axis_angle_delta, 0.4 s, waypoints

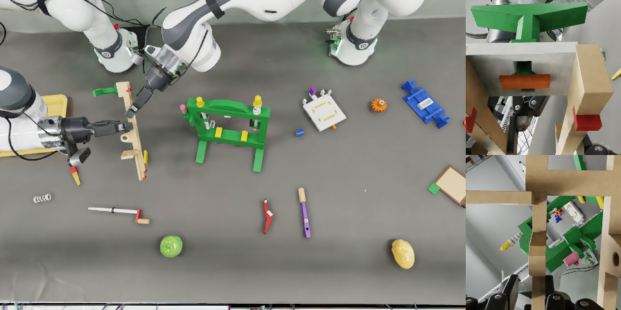R 477 -298 319, -19 96 -21, -55 -28 -79, 26. L 434 -306 304, 70 -66 -28, -57 -29 -77, 77. Camera 827 39 1061, -32 -4 -95, 0 100 -4

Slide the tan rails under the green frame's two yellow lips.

right position: 0.1 -0.1 -0.2; rotation: -0.67 0.67 -0.31 0.2; gripper: 2.6
left position: 0.1 -0.1 0.4; rotation: -0.92 -0.35 0.17 0.6; gripper: 3.8
